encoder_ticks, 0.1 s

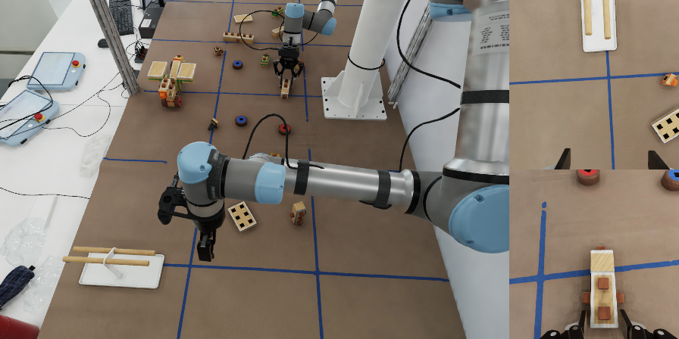R joints 16 -68 96 -53 102 0, 288 -69 21, 4 38 -93, 99 -12 0, 45. L joints -88 -90 -95 -90 -132 -2, 502 810 245, 1 6 -100, -8 -100 -6, 87. Camera 385 1124 1007, 2 -57 -82, -100 -4 0
2235,1279,3142,1449,3203,2045,45,1052,1019,968,1029,544,2030,87

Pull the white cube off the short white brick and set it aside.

2234,1280,3140,1451,3200,2050,6,1052,1019,968,1029,544,2030,87
